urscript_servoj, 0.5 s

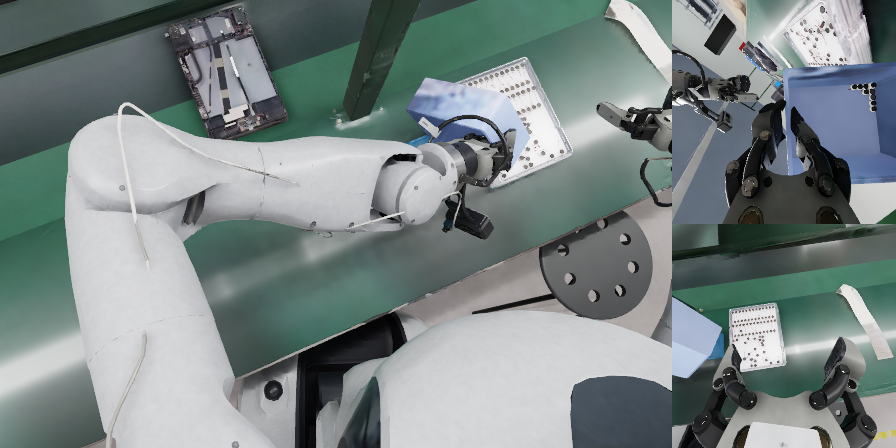R joints -86 -73 114 -118 -57 -24 66, 457 -349 215, 80 20 -57, 25 -97 0, 121. L joints 13 -68 18 -99 149 -13 -14, 385 -147 184, 38 -83 -41, 47 56 -68, 5. Camera 149 200 854, 16 -11 -98, -2 -99 11
servoj([-1.5076, -1.2814, 1.9849, -2.0630, -1.0013, -0.4266, 1.1500]) # right
rq_move(0) # right
servoj([0.2249, -1.1895, 0.3109, -1.7309, 2.5970, -0.2222, -0.2431]) # left
rq_move(244) # left

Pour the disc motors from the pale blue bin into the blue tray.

servoj([0.2756, -1.1573, 0.4111, -1.7648, 2.7904, -0.1617, -0.3862]) # left
rq_move(255) # left
